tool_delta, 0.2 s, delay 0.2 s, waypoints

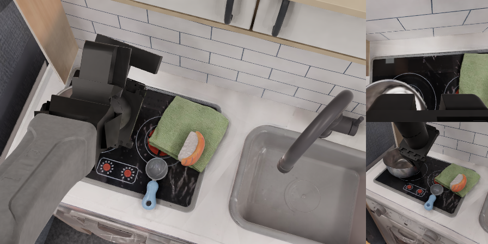R -111 707 255, 7 88 47, 94 10 -33, 5. Camera 812, 0 93 36, 100 0 0

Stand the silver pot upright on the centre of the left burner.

R506498498501504500495
